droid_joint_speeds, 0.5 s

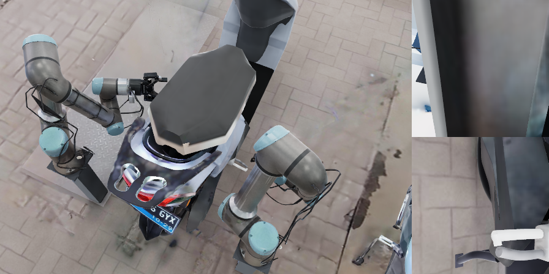R joints 68 -69 141 -147 -57 -26, 393 -349 462, 1 59 -81, 1 81 59, 88. L joints 43 -75 141 -239 -105 -101, 418 142 801, 48 -87 -13, -26 0 -97, 88. Camera -351 -410 2066, 43 20 -88, 42 -91 0

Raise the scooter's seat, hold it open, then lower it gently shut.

[0.00, 0.00, 0.00, 0.00, 0.00, 0.00, 0.00, -0.01, 0.02, -0.02, 0.01, 0.01, 0.00, 0.00]
